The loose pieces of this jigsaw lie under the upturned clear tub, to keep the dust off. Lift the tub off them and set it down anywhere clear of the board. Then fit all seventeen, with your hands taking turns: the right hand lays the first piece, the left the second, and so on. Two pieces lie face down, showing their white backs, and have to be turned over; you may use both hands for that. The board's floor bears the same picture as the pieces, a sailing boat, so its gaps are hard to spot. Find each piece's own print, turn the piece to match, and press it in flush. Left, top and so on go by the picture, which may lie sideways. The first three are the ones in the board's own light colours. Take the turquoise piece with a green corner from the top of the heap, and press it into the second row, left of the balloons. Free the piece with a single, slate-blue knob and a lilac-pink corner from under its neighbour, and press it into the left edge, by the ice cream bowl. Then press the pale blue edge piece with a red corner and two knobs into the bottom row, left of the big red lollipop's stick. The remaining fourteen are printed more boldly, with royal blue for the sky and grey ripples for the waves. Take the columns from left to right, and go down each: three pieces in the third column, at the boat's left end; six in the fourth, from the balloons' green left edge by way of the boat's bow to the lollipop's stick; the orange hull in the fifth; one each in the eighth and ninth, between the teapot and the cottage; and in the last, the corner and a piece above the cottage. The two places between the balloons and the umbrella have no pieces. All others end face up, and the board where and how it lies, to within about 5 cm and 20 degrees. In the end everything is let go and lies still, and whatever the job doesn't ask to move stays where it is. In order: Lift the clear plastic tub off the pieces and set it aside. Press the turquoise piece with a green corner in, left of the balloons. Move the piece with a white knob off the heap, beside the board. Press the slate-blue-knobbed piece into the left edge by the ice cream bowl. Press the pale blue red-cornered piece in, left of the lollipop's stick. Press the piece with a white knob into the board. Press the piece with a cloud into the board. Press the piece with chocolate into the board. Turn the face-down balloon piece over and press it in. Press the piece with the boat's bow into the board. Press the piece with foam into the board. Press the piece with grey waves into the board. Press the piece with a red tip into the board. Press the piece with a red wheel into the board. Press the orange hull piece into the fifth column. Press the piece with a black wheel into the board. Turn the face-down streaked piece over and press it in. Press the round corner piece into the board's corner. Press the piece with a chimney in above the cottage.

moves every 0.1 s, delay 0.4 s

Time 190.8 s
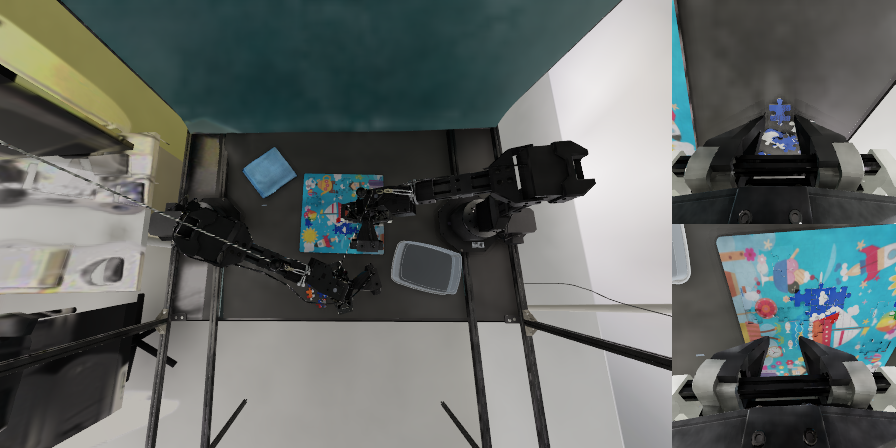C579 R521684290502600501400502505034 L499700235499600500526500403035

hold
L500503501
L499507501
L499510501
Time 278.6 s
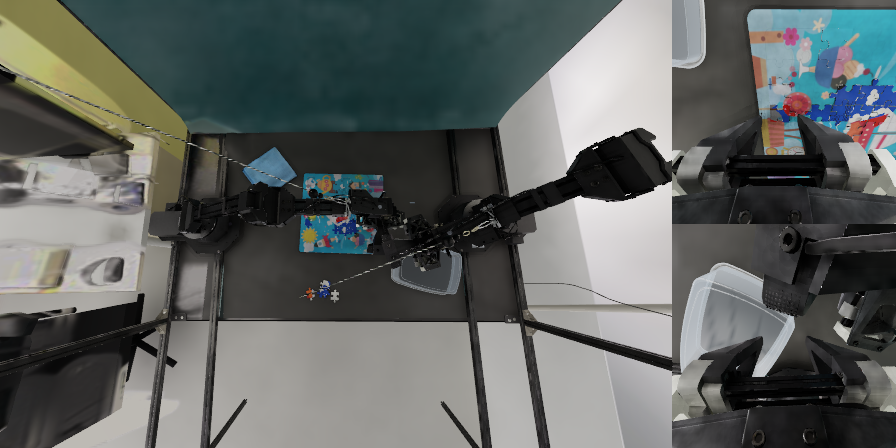C579 R558679268501600502472499596051 L533698288502600500400502503043

L501498501500500500463
L502498501500500499463
L502499501500500499477
L501499501
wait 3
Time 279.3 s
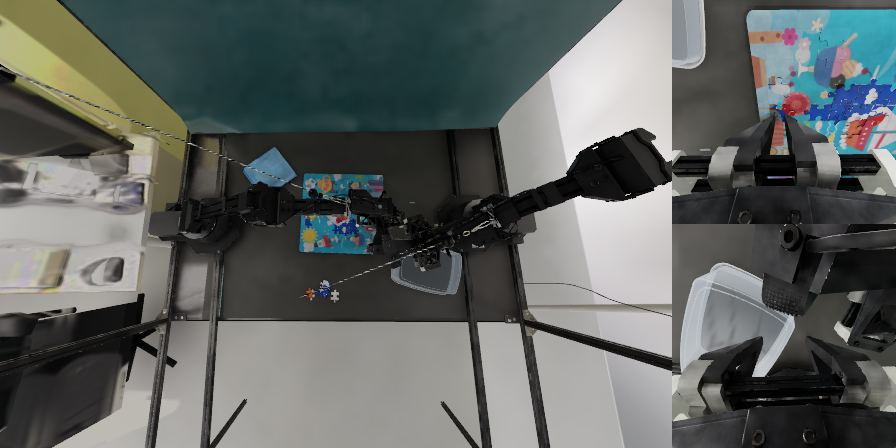C579 R558679268501600502472499596051 L533698288502600500400502503007

L500504500
L500508501
L500509500
L499511500
L499508501
L499506501
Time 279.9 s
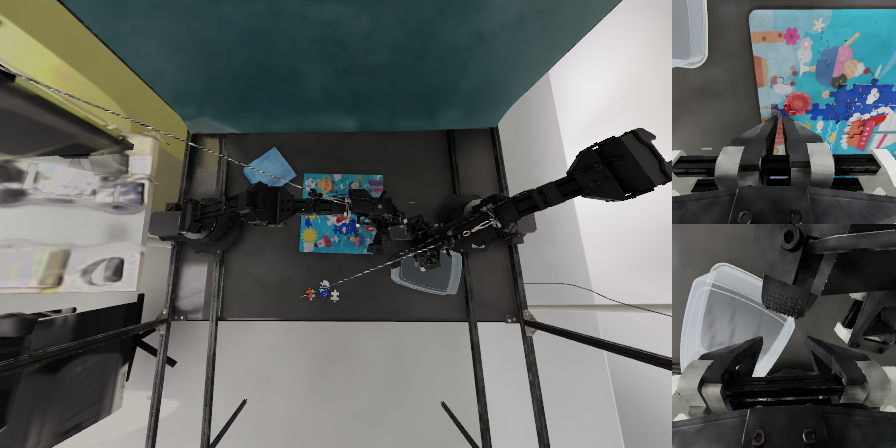C579 R558679268501600502472499596051 L533698288503600500400503503003

L497504500
L493503499
L495501499
L498499499
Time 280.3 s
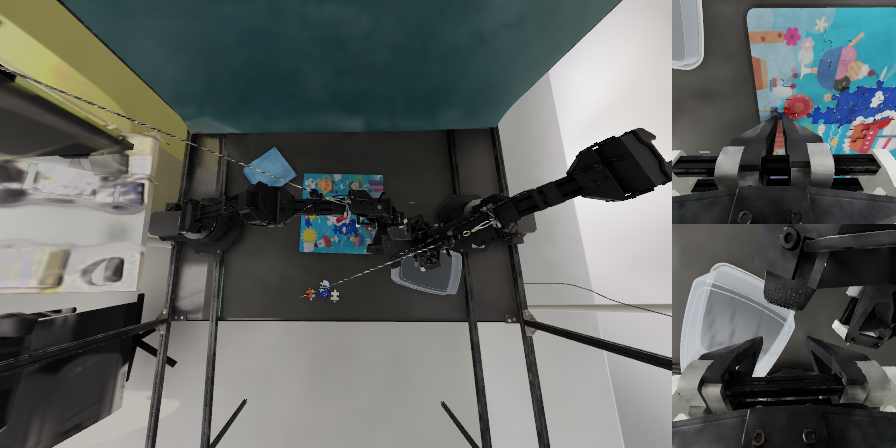C579 R558679268501600502472499596051 L533700288503600500400503503003

L499499499
L499498499
L500498499
hold
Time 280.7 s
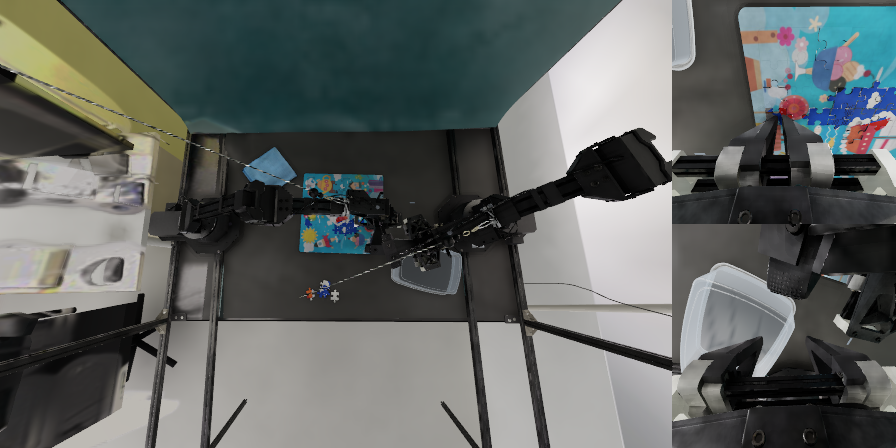C579 R558679268501600502472499596051 L532700288503600500400503503003

L500498499
L500497499
L504493499
L507489500
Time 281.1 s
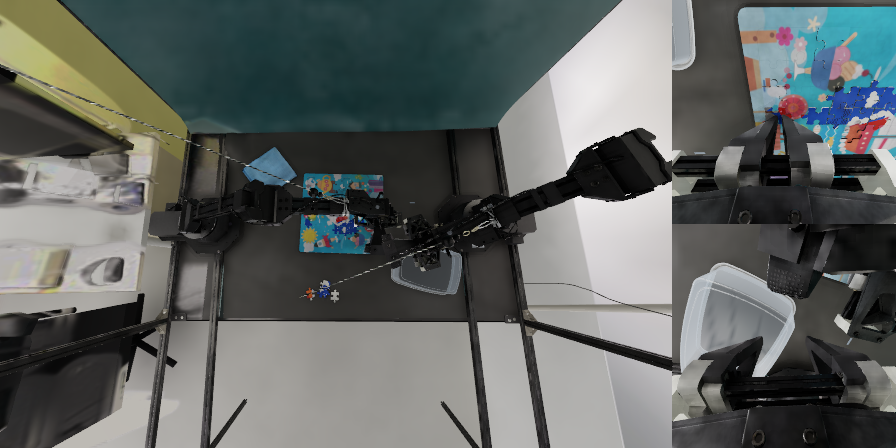C579 R558679268501600502472499596051 L532700288503600500400503503003

L506492500
L502504500
L500511499500500502540
L499514499500500502540
L500514499500500502528
L500512499500500502508
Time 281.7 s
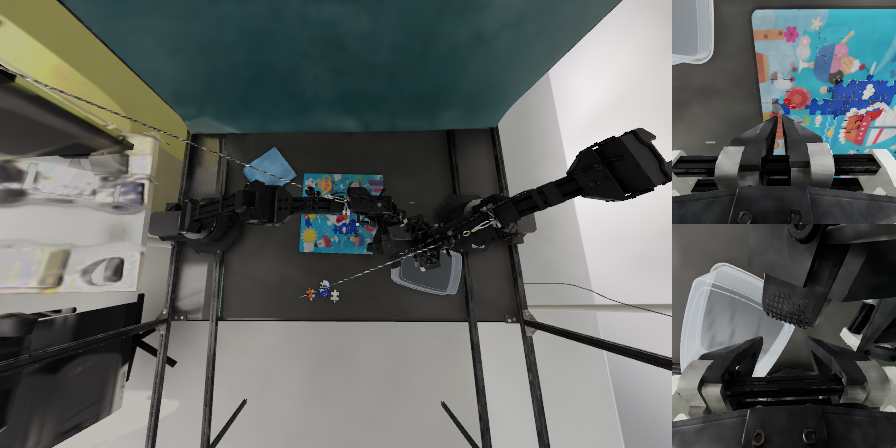C579 R558679268501600502472499596051 L533694288504600500400504503003

L499512500
L499510499
L500510499
L499510499
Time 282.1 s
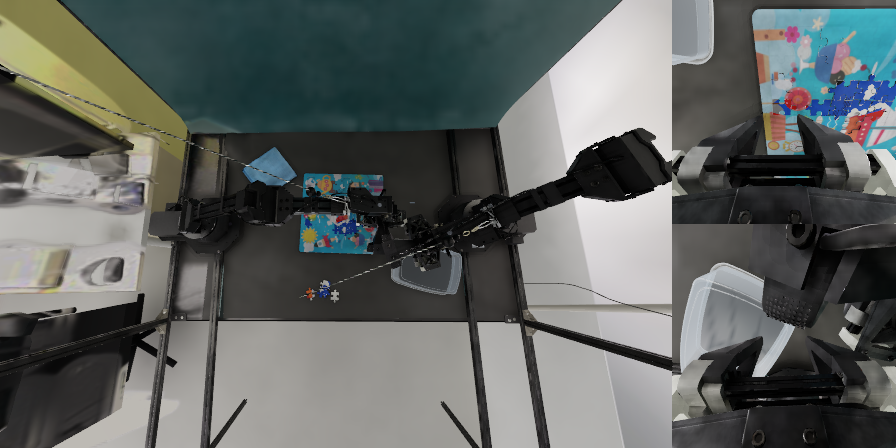C579 R558679268501600502472499596051 L533695288504600500400504503043

L500507499
L500504499
hold
hold
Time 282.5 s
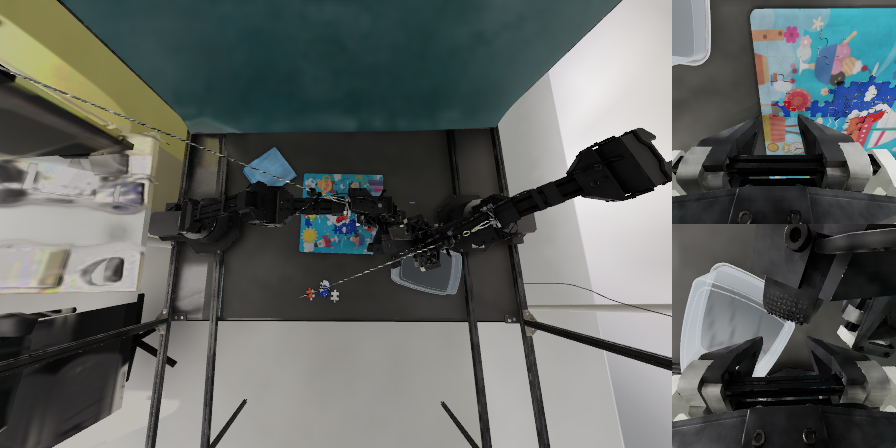C579 R558679268501600502472499596051 L533696288503600500400503503043

hold
hold
hold
hold
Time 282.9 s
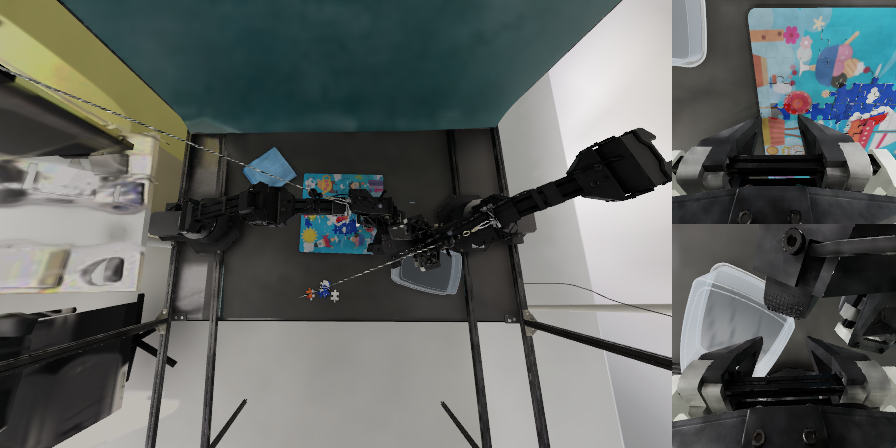C579 R558679268501600502472499596051 L533698288502600500400502503043

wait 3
R503496488499495500500 L500504500500500500463
R506492476500489500500 L500507500500500501463
R506485456500482500500 L499508500500500501477
R503481442499477500500 L499505500
R484484439499483500500 L500504500
R466489442500489500500 L499506500
R450494450500496501500 L499505499
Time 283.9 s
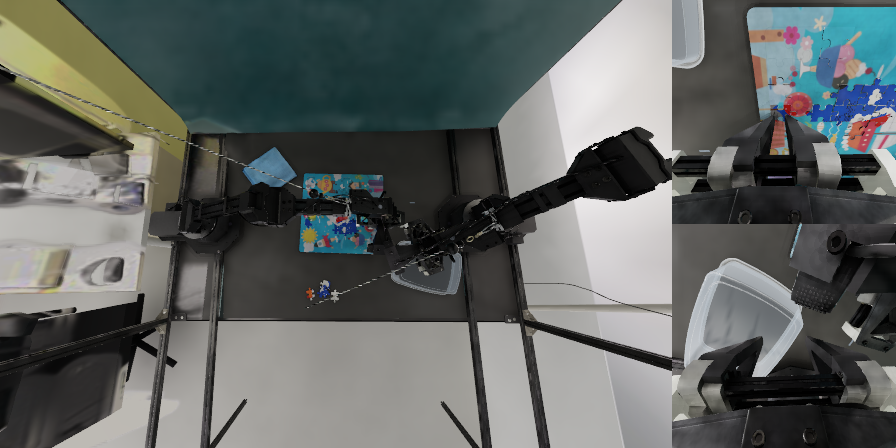C579 R560678263502600502464499593051 L533699288502600500400502503007

R443497455 L498505500
R437501463499503502500 L498500499
R434504470499506502500 L498495500
R430508481498509503500 L492484500
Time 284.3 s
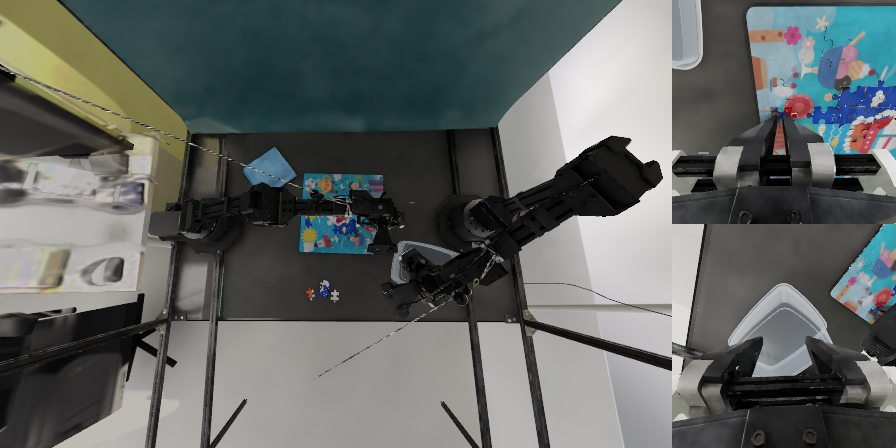C579 R553673243502600502447499585051 L533700288502600500400502503004

R427510489497511504500 L487473500500499500500
R426512496497512504500 L465468497499491499531
R426513500497512505500 L446468494499483498531
R427513502497511505500 L432476492499478498519
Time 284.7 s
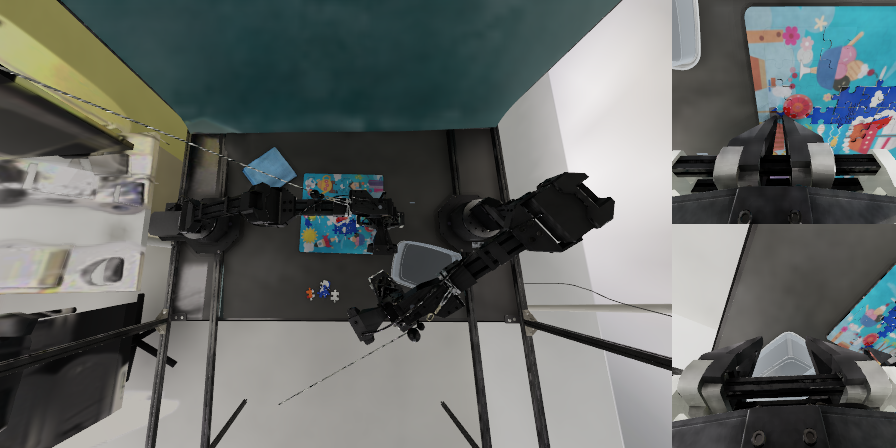C579 R532675230501600502449499586051 L533700288501600500400501503004

R428513503497511505500 L425483490500477500500
R428511503497511506500 L423489488500477500500
R429510503497510506500 L421491487500477501500
R442512502498507505500 L421493488500477501500
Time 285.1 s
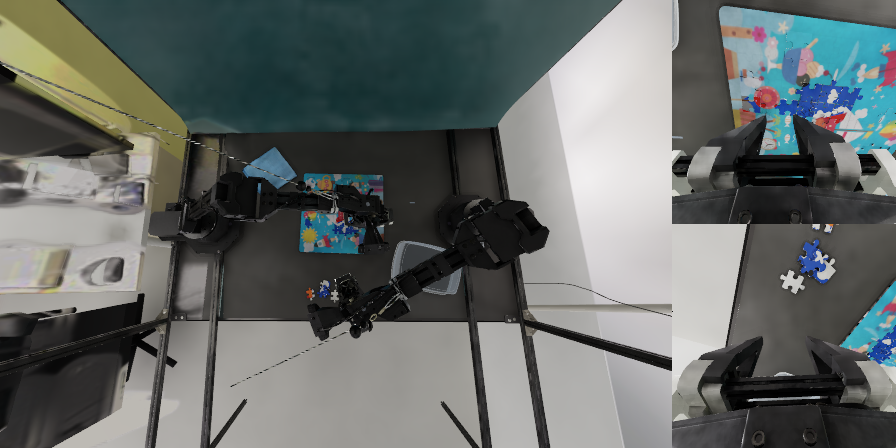C579 R507683227498600499461500592051 L519692288500600499401500489033

R455514503498506505500 L420495489500477501500
R474512502498504504500 L422495490500479501500
R487509500499502503500 L422497489500480502500
R493498499499501503500 L432499491500483502500
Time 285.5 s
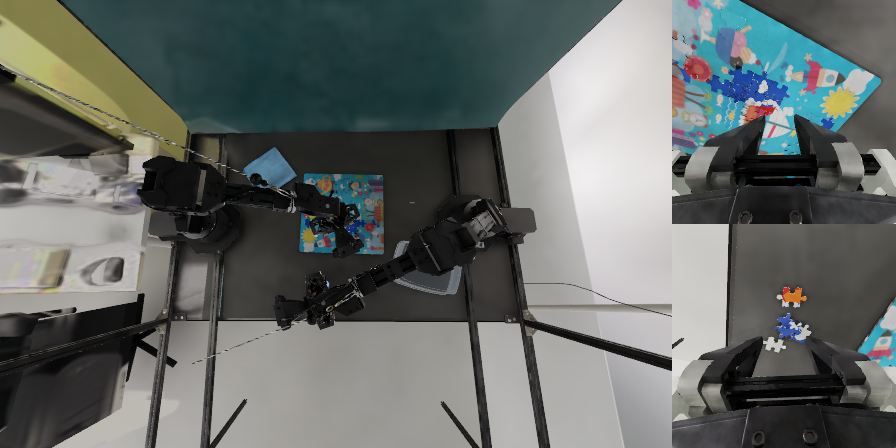C579 R485690228494600498471501596051 L497688285500600499408500462035

R494491499499500504500 L441501492500486502500
R494486499498501504500 L455503494500490502500
R495486500499501503500 L465504496500493502500
R497485499 L479505497500497502500
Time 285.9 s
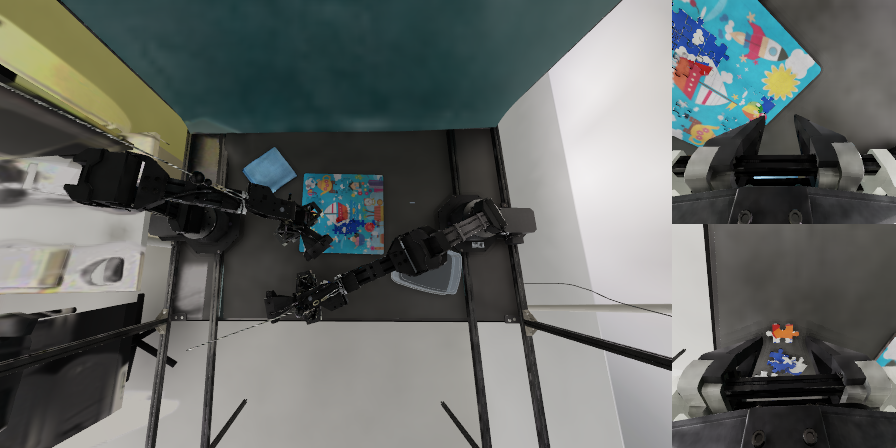C579 R476700229493600498476501597051 L470684282500600499423500436035

R497484499 L488506499
R496485500499500503500 L493507499
R496486500499500503500 L495507499
R497489499 L495507499
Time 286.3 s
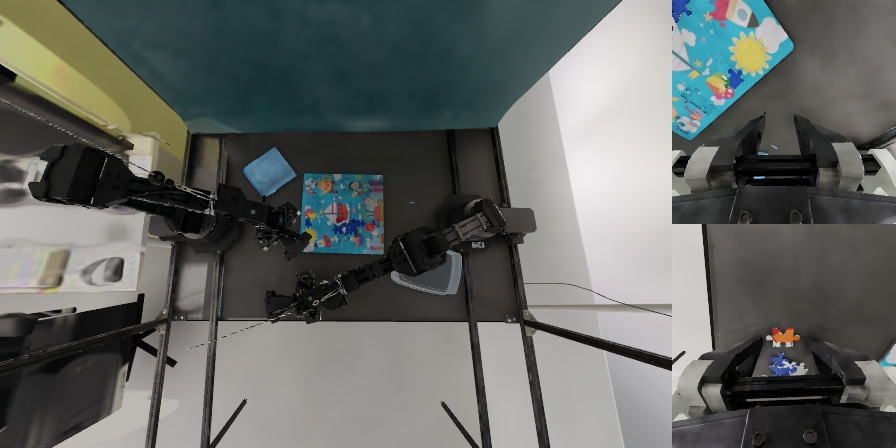C579 R475702228492600497476501597051 L454682280501600499434499425035

R499494500 L495507499
R500498500 L496506500
L497505500
L498503500
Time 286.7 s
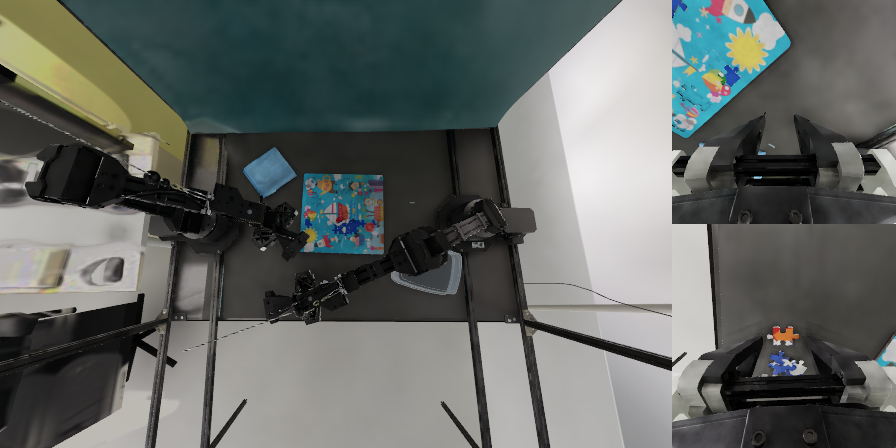C579 R474699228491600497476501597051 L453682280501600498434499424035

L499502500
hold
hold
hold
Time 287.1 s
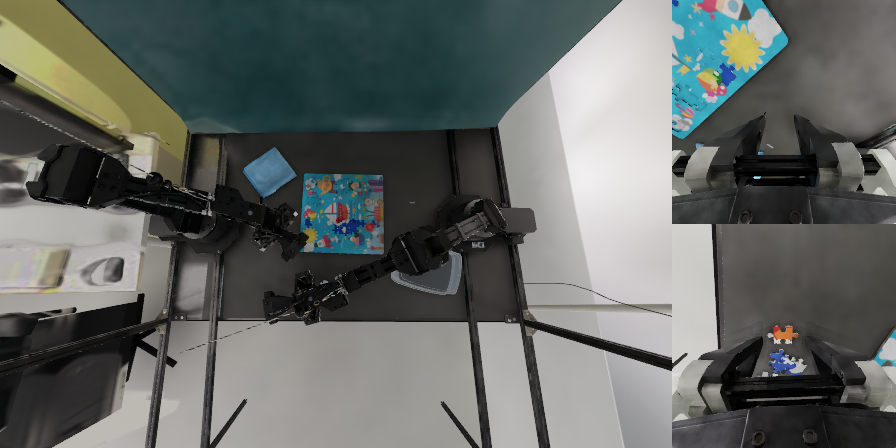C579 R474698228490599497476501597051 L451683279499600499434498425035

hold
R501503499499502499500
R502506499499505498500
R501512499500504498500
R501516500
R500515501
R501514501
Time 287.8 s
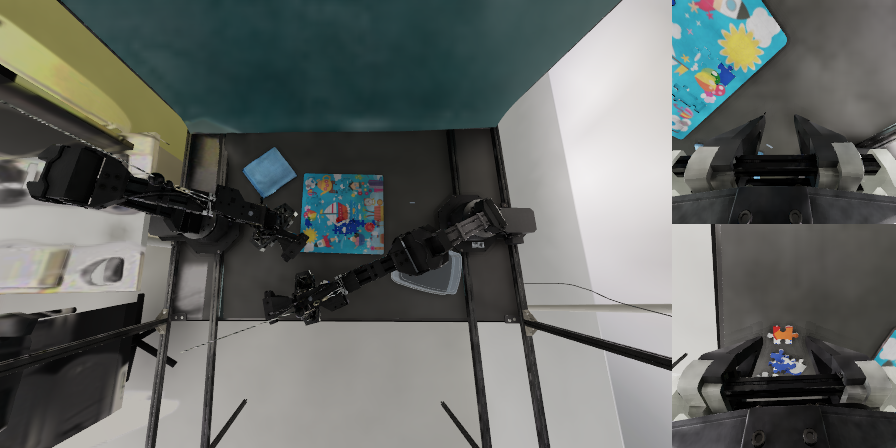C579 R474698228490599497477501597051 L451684279499600499434498425035

R502514501
R502514502
R503514501
R503514501
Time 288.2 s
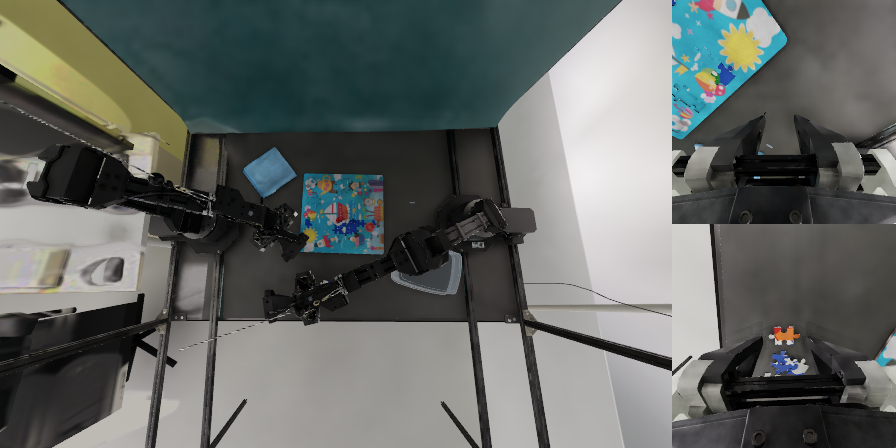C579 R474699228490599496480502598051 L451684279499600499434498425035

R502512501
R501507500
R500503500
hold
hold
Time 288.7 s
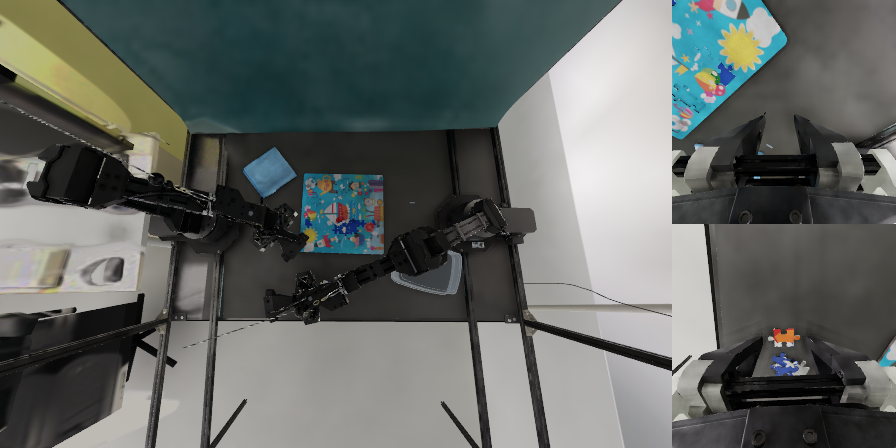C579 R474701228491600496480502598051 L451684279499600499434498425035

hold
hold
hold
hold
hold
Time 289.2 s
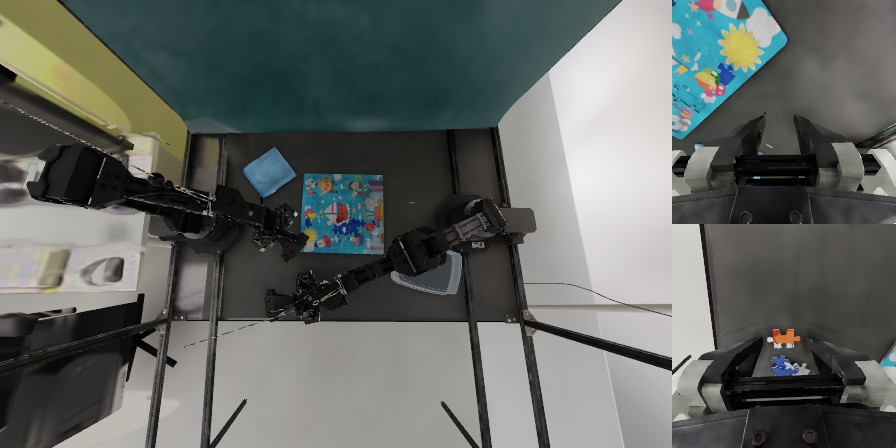C579 R474702228491600497480501598051 L451684279499600499434498425035

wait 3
R501501500500500500481
R501501500500500500481
R501501499499500499489
R501501500499500499493
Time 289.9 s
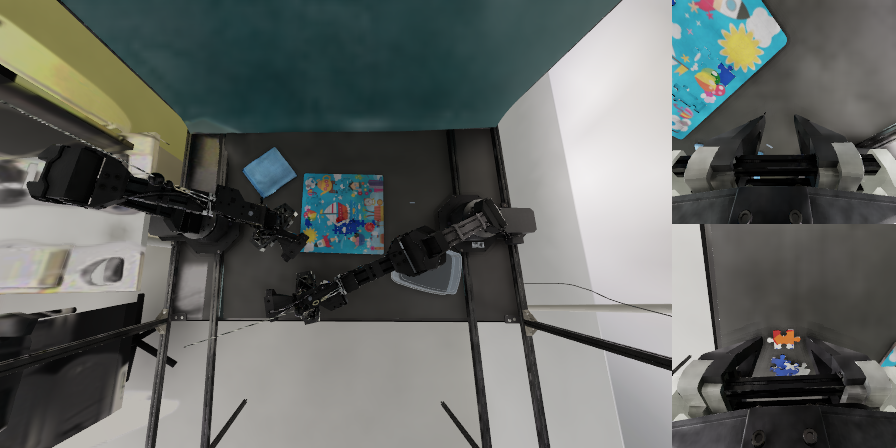C579 R474702228491600497480501598051 L451684279499600499434498425035

R502501499500500499493
R502501499500500500493
hold
hold
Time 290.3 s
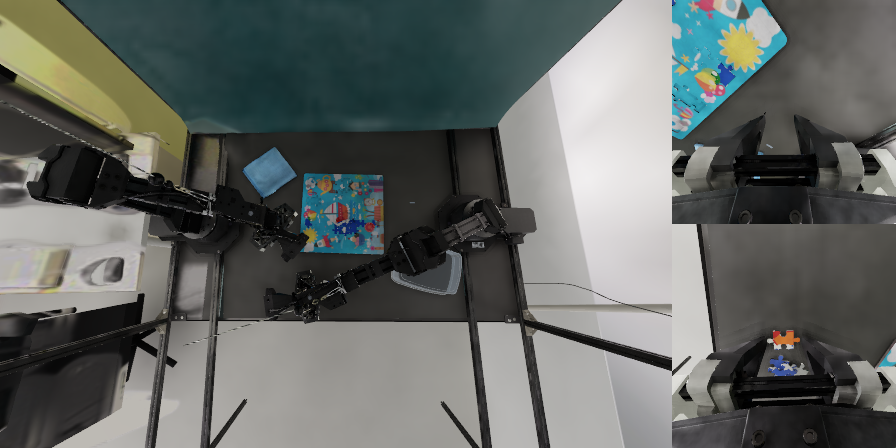C579 R474702229491600497481501598041 L451684279499600499434498425035

R501489500
R501477500
R501471499
R498467498499500503490
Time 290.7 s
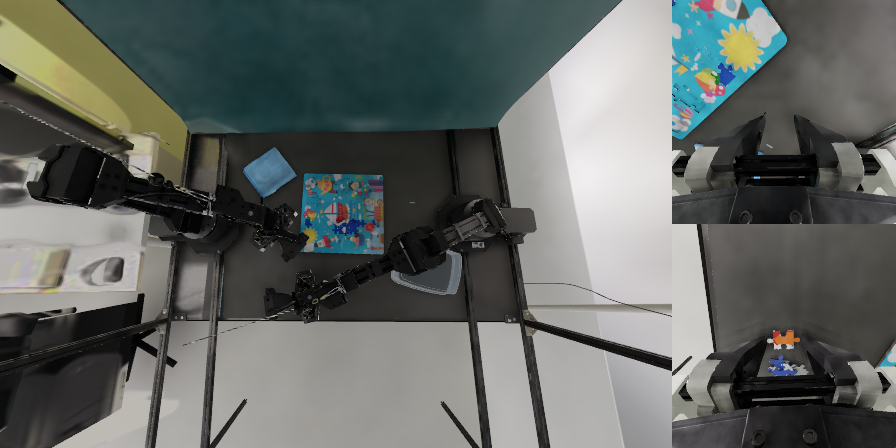C579 R474702229491600496481502598041 L451684279499600499434498425035

R497472497499500504490
R496476498498500504490
R496477498499500503490
R497478497499500503490
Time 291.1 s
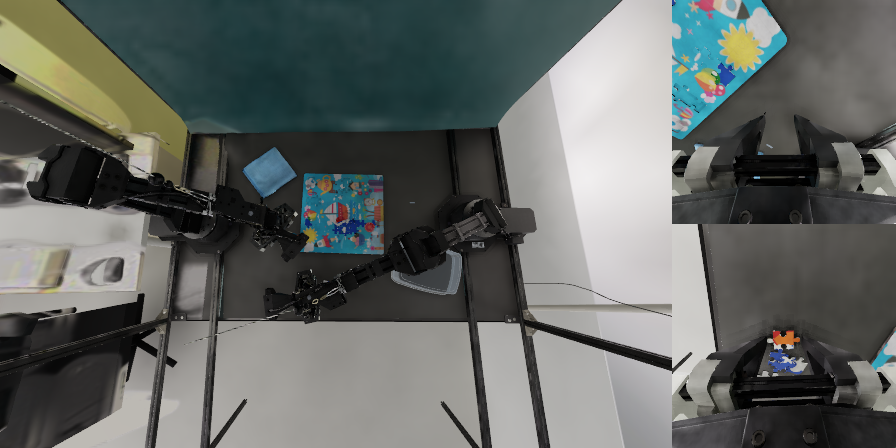C579 R475699229494600497481501598041 L451684279499600499434498425035

R496480498499500504490
R497482497499500503490
R497484499499500503490
R499489499
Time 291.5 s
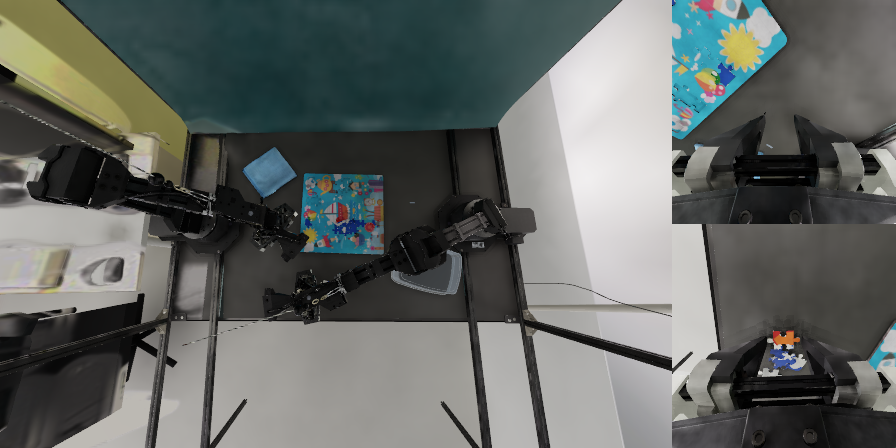C579 R475697229494600497481502598041 L451684279499600499434498425035

R499493499
R500498500
hold
hold
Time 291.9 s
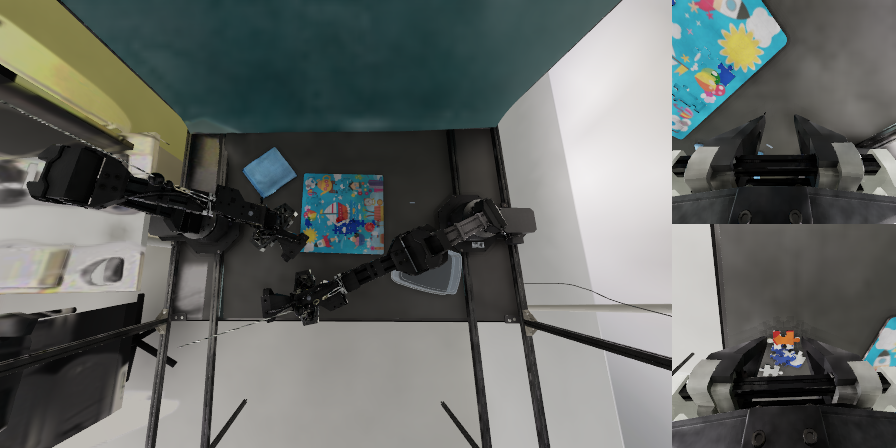C579 R475695229492600497481502598041 L451684279499600499434498425035

hold
L493500501500490500500
L486500502501481500500
R509499509 L479499503500472500500
R517496517500500499490 L475499503500468500500
R530495532501501499490 L478499502500473500500
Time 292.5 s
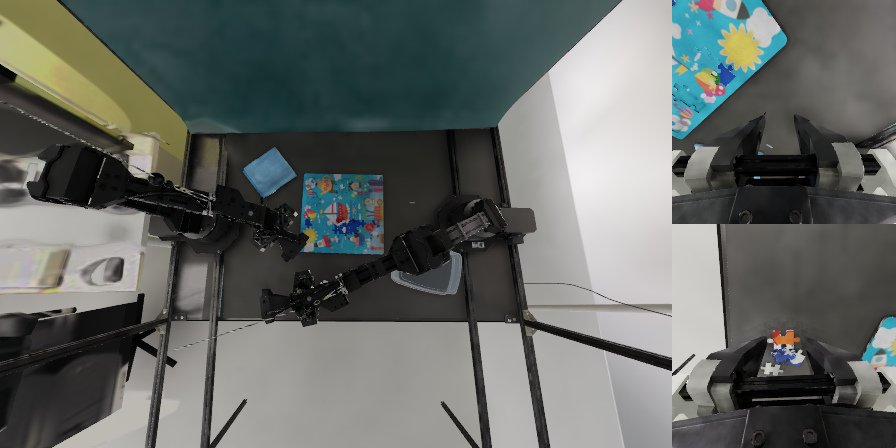C579 R474693229490599496481502598041 L451684279499600499436498423035

R540499545501501498490 L483500502500480500500
R546503555501502497490 L490500502500490500500
R548504559501503497490 L495500501500496500500
R548507561502505496490 L498500501
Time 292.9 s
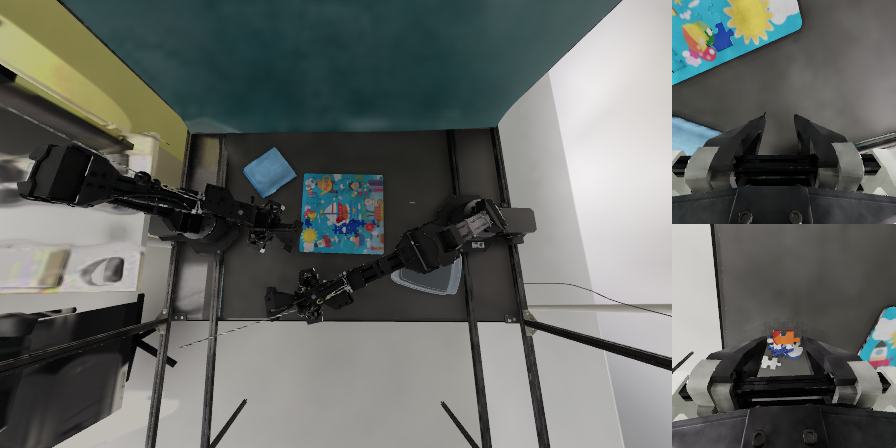C579 R479692231491600497481502598041 L444684280499600499466499406035

R547508561501505496490
R542510565501507495490
R537511568501508495490
R527512571501510496490
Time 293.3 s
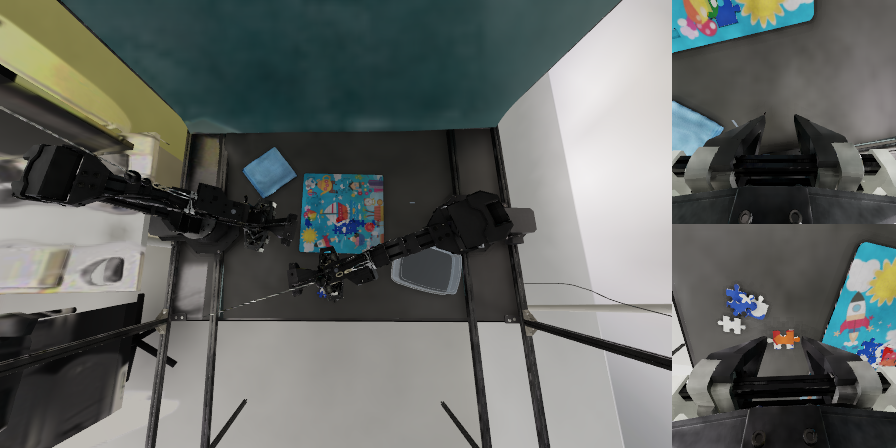C579 R495691249494600498483501599041 L441684280499600499478499402035

R520512571500511496490
R508517562500509496490
R499520552500507496490
R494522534500503496490
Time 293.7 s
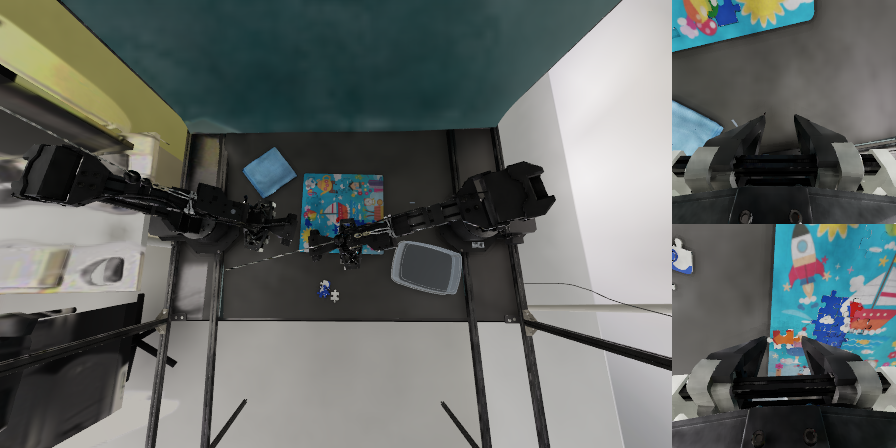C579 R508691271497600499491500600041 L441684280499600499478499402035

R490523522500501497490
R493518511
R497514505
R499512503
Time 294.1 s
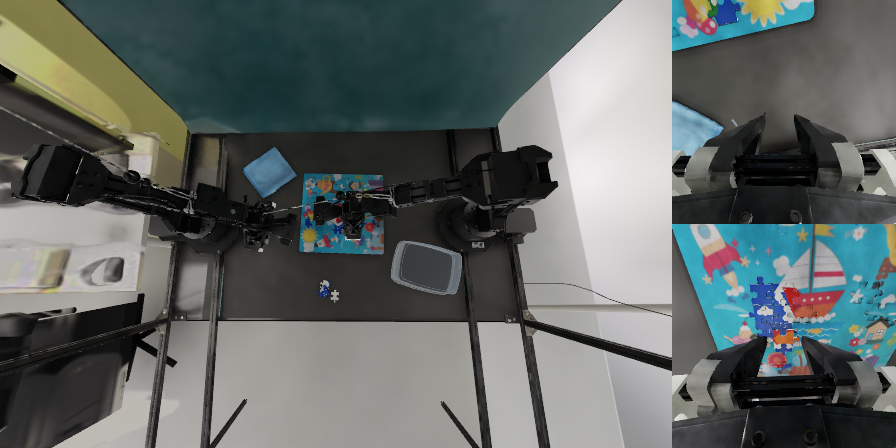C579 R510694292498600500501500600041 L441684280499600499478499402035

R500512503499500497490
R500512503
R500511503
R500509502
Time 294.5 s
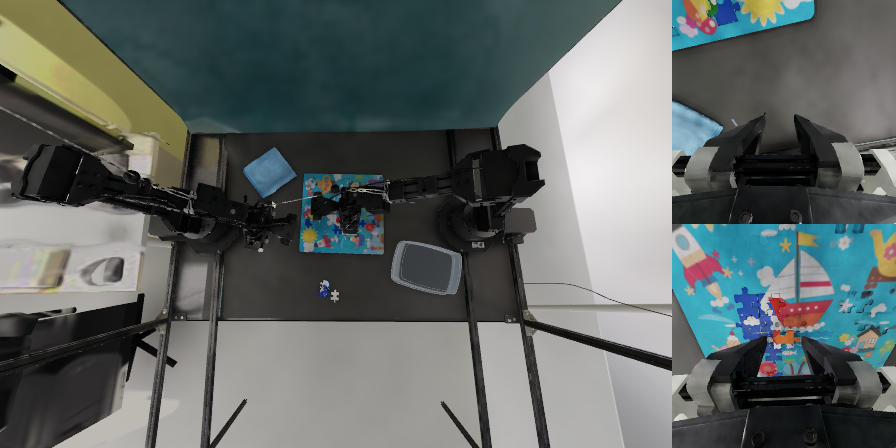C579 R508696295498600500501500600041 L441684280499600499478499402035

R500505501
R500502501
hold
hold
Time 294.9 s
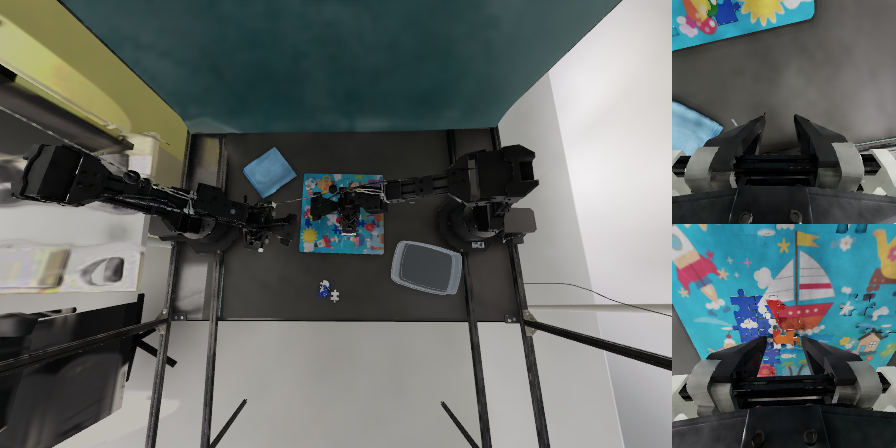C579 R508698295500600500501500600041 L441684280499600499478499402035

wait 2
R495503504500500506490
R490507508500499511490
R494506506500499509490
R499502503500500504490
R502499500
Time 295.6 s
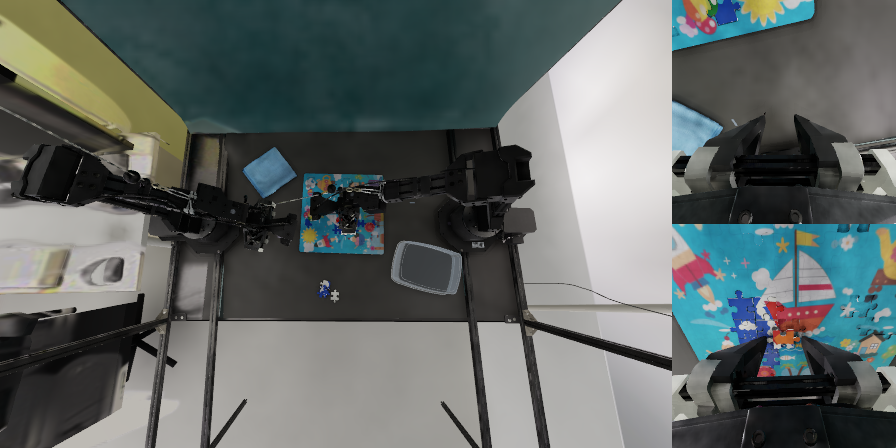C579 R508699296501600499501501600041 L441684280499600499478499402035

R503500499
R503500499
R503500499
R503499499
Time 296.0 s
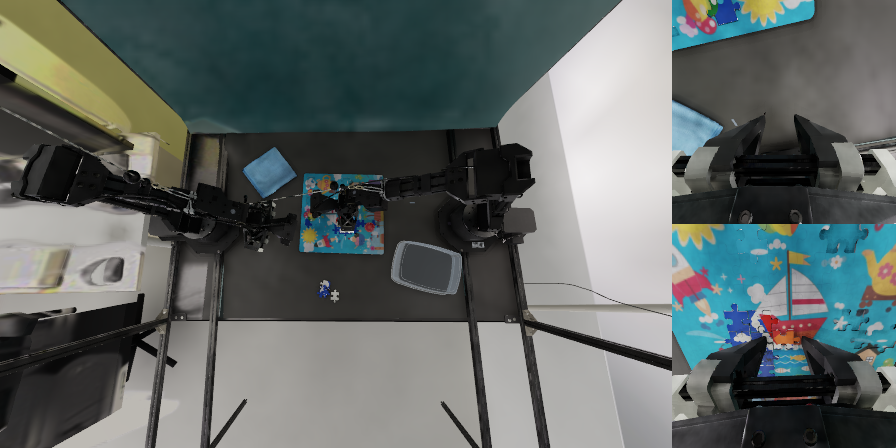C579 R505700297491600499500501600041 L441684281499600499478499402035

R502499499
R501499499
hold
hold
hold
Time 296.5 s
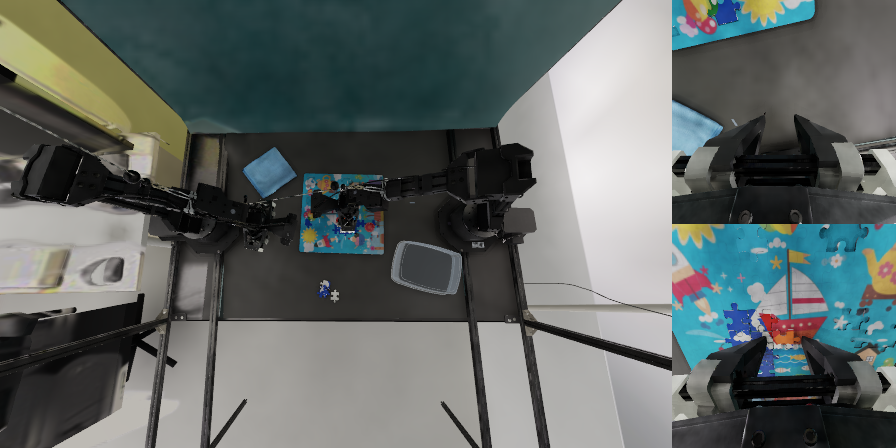C579 R505700297491600499500501600041 L441684281499600499478499402035

hold
R500500500500500500514
R500500500500500500509
R500500500500500500506
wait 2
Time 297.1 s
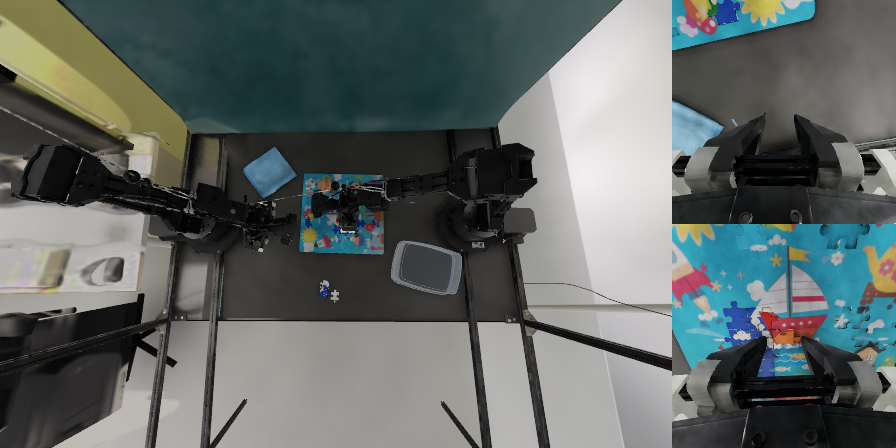C579 R506700297491600499500501600042 L441684281499600499478499402035

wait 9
R500495500
R500490500
R499490500
R497493500
R497496501500501496500
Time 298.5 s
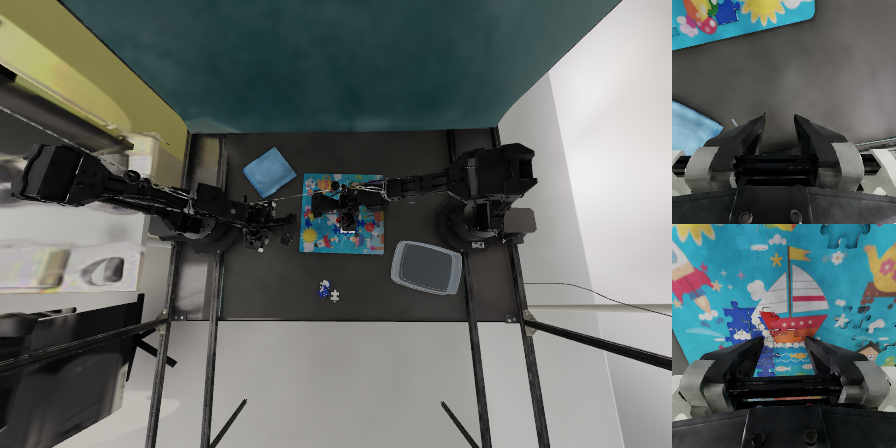C579 R506700297491600499500501600049 L441684281499600499478499402035

R498496501500503490500
R497498501500503492460
R497501500500501496460
R495501500500500499470
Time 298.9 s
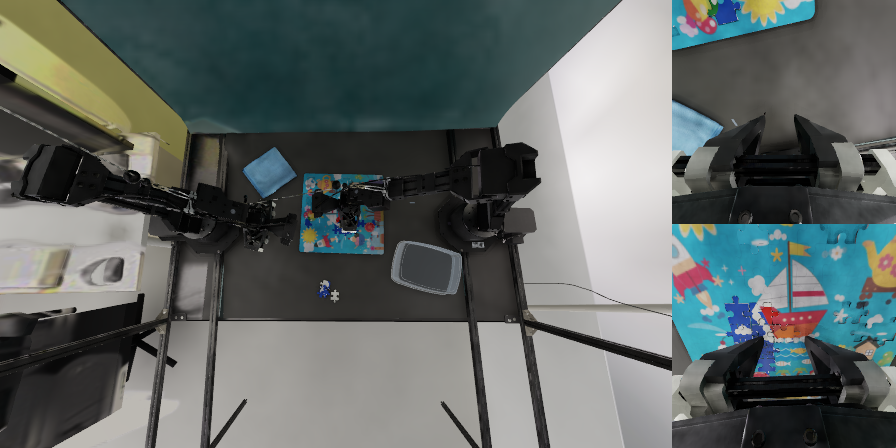C579 R507699297493600499500501600049 L441684281499600499478499402035

R495501500501500500489
R496502500
R496501499
R497502499
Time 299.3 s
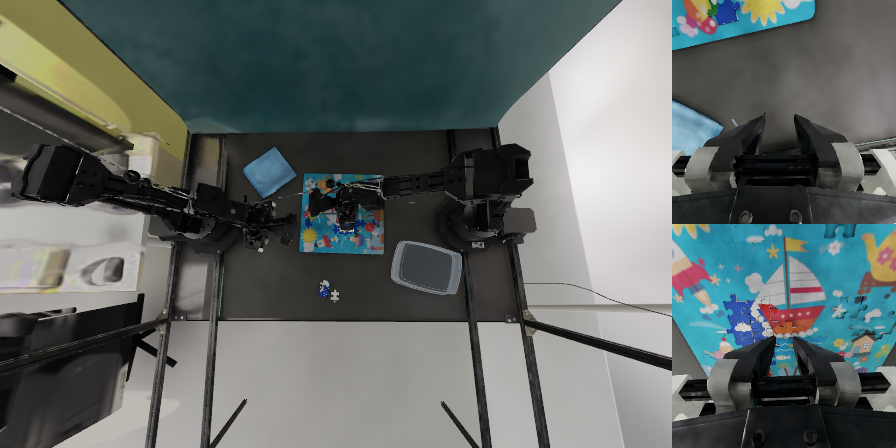C579 R507697298501600499503501600018 L441684281499600499478499402035

R497500499
R498504499
R499507499
R500509500
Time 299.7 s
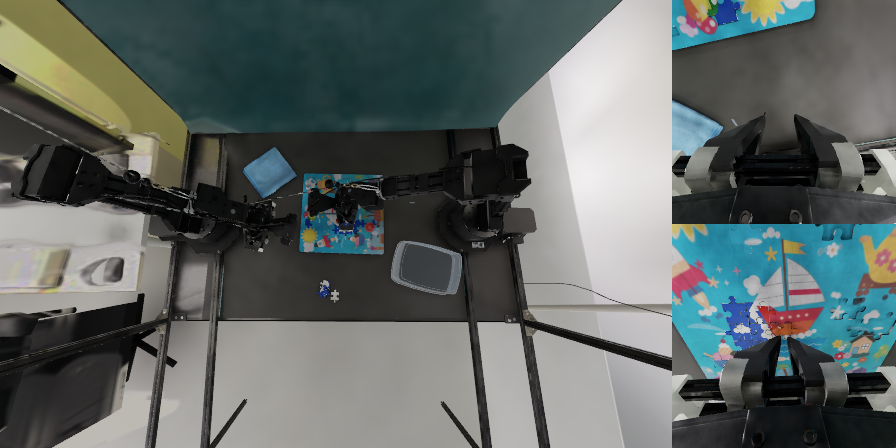C579 R507698298501600499503500600004 L441684281499600499478499402035

R501509500
R502508500
R503507500
R504505500
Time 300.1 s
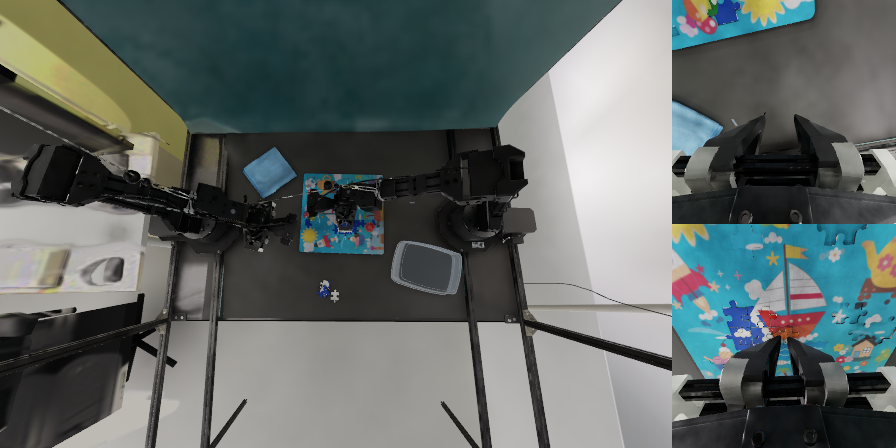C579 R506699298501600500503500600004 L441684281499600499478499402035

R504505500
R503505500
R504505500
R504505500
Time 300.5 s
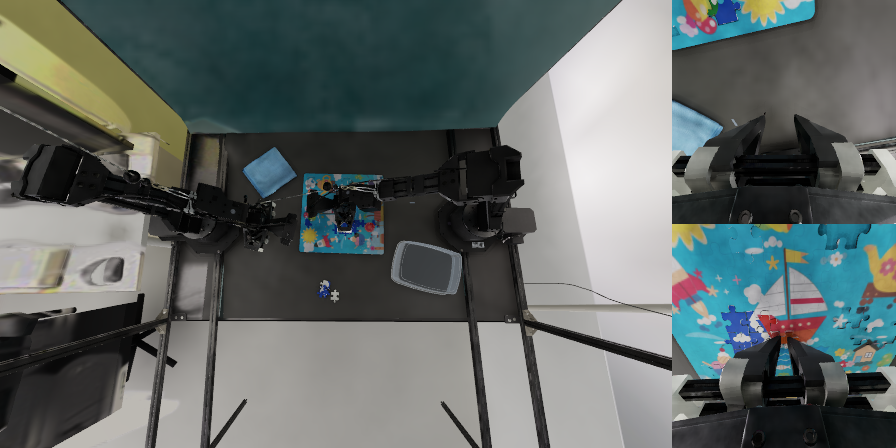C579 R505700298500600500503500600004 L441684281499600499478499402035

R504505500
R504505500
R503504500
R503504500
R503504500
R503504500
R503504500
R503504500
R503504500
R503504500
R505503499
R507503499
R507502499
R507501499
R506501499
R506500499
R506500500
R506499499
R506498499
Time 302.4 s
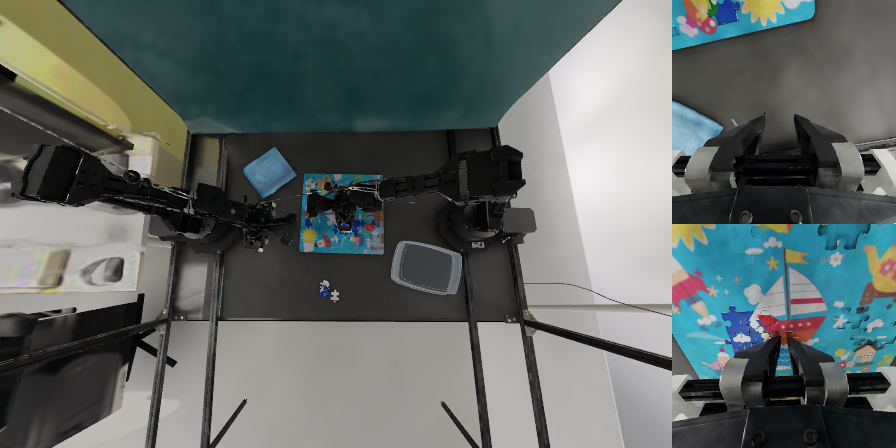C579 R505700298499600500503500600004 L441684281499600499478499402035

R506497499
R501492500
R497488501
R497489501
R495490500
R498494500500500502540
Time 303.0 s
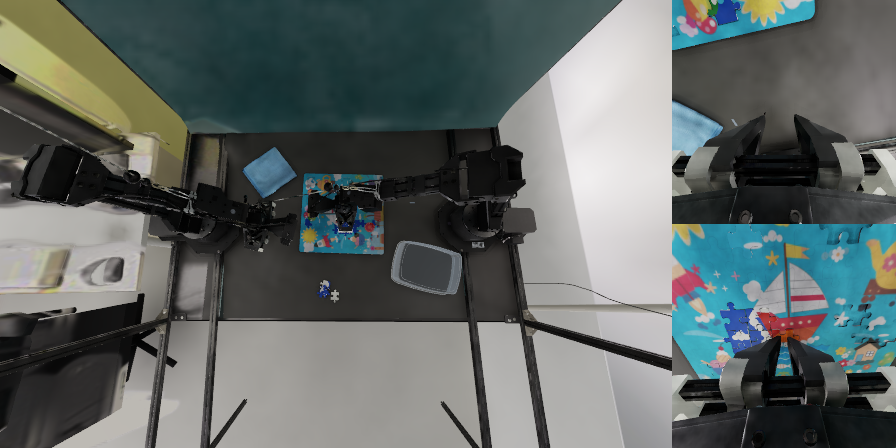C579 R506701298501600500503500600004 L441684281499600499478499402035

R500496500500500502540
R500497499500500501536
R501496499500500501517
R501495500500500501506
